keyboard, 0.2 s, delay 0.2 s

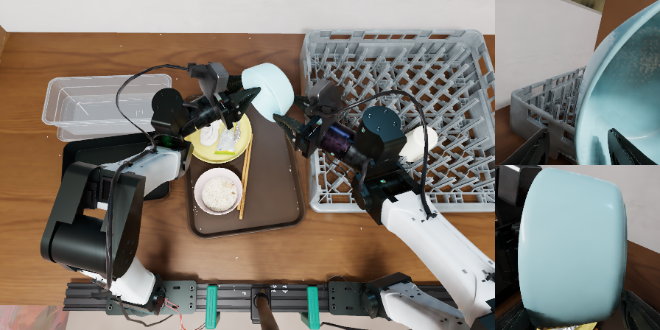R 77 532 294, -75 17 64, 66 8 75, 53. L 7 556 364, 86 -5 50, 49 -20 -85, 37. Camera 786, 0 95 32, 100 0 0

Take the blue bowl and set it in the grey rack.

R> r1 w1 x41 L> a1
